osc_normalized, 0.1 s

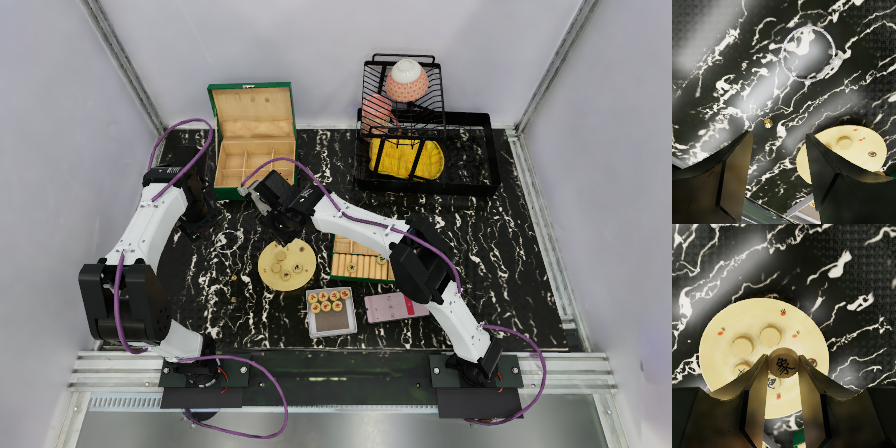R 306 146 88, 29 47 -84, 81 -58 -5, 25. L 292 313 132, 22 21 -95, 71 -70 1, 44. Camera -163 -6 950, 51 1 -86, 0 -100 -1

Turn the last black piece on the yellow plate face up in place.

[-0.001, -0.005, -0.028, 0.000, 0.000, 0.000, 0.66, 0.000, 0.000, 0.000, 0.000, 0.000, 0.000, -0.07]
